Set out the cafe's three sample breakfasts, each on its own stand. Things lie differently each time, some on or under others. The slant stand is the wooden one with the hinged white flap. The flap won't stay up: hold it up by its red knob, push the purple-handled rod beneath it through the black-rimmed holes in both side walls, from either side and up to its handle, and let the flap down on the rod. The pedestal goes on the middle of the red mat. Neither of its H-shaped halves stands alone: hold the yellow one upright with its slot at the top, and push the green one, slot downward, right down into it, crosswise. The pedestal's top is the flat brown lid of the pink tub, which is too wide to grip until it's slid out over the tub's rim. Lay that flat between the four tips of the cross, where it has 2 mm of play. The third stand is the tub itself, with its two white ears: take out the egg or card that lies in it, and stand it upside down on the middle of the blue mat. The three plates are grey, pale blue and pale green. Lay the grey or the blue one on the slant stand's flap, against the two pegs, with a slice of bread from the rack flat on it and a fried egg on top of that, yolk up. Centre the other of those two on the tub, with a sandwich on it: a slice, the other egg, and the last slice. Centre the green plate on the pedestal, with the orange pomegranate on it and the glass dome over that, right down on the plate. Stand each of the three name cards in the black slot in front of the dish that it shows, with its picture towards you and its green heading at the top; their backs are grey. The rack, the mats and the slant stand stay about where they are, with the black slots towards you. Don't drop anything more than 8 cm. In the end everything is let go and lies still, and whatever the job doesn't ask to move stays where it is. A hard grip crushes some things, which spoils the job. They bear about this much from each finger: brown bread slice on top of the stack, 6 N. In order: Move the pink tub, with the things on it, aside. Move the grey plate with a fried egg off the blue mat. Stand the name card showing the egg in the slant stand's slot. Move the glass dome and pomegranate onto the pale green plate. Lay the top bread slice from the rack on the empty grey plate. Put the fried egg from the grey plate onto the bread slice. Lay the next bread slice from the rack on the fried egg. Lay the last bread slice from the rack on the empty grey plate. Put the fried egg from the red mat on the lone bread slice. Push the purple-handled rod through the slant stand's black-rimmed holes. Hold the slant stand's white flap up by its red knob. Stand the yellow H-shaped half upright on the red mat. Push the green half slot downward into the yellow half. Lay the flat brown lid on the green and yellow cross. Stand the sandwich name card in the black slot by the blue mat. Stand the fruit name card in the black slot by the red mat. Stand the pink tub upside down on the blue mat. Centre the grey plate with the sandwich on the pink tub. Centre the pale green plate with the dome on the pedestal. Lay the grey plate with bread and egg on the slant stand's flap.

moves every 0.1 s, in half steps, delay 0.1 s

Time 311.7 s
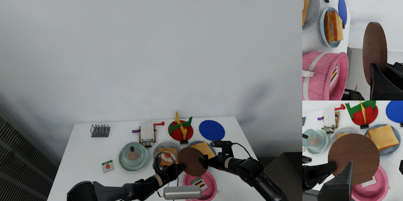C546 R564680331474581553596525510086 L537692328583521551518402510011

L502512585501484498490
L498510564500488500490
L501508564501488498490
L501506574502486497490
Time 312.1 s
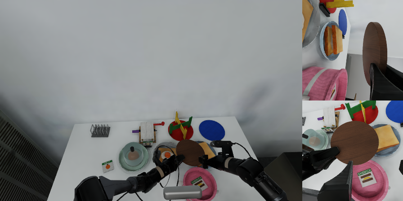C546 R564680331474581553596525510086 L537693340579520558517402511011

L501508587502482497490
L498508567501486498490
L498508567501486498490
L497510576502484497490
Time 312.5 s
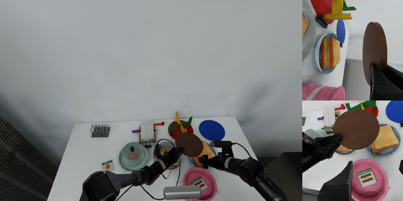C546 R564680331474581553596525510086 L538694351575518564515402511011

L498512590502482497490
L494512569501486498490
L494510569501484498490
L495512578501482498490
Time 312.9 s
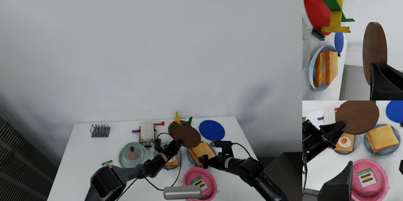C546 R564680331474581553596525510086 L538694362570516570512401511011

L495516590502480497490
L494518566500486500490
L493522568500486500490
L494522576500484500490
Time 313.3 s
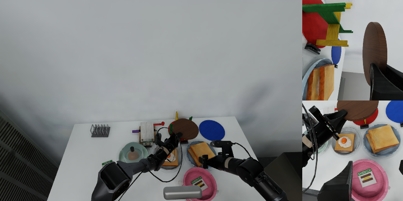C546 R564680331474581553596525510086 L538695374564513576509401510011

L496522583501482498490
L495522565498486499490
L491526557497488500490
L492526549497490500490
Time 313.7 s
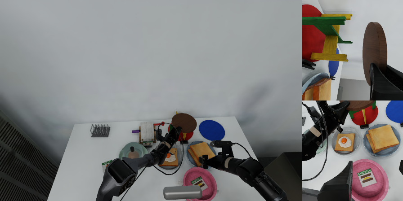C546 R564680331474581553596525510086 L539697385558511581506401509011

L494526546499490502490
L495524539499492502490
L494522533499492502490
L493520528499494502490
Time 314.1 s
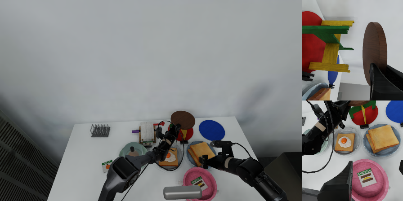C546 R564680331474581553596525510086 L539699391554510583505401509011

L493520525
L493518525499496502490
L493518525499494502490
L494518523
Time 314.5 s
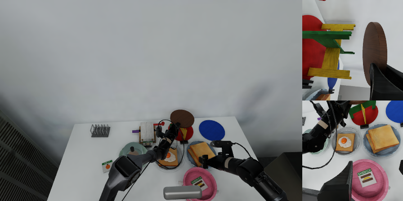C546 R564680331474581553596525510086 L539700394552510585505400508011

L495516516
L494514511
L494512508
L495512506
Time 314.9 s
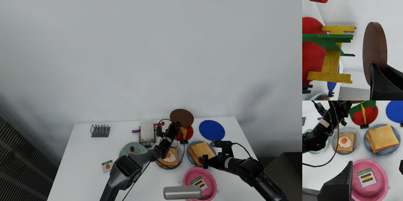C546 R564680331474581553596524510086 L538701396551510586504400508011

L495512506
L495510506
L498508503
hold
hold
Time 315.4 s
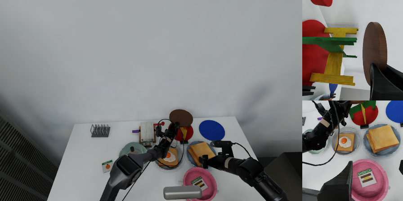C546 R564680331474581553596524510086 L538703397550511586505401510011

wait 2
L506508499
L510514497500500497490
L510518497
L507512498
L507506498
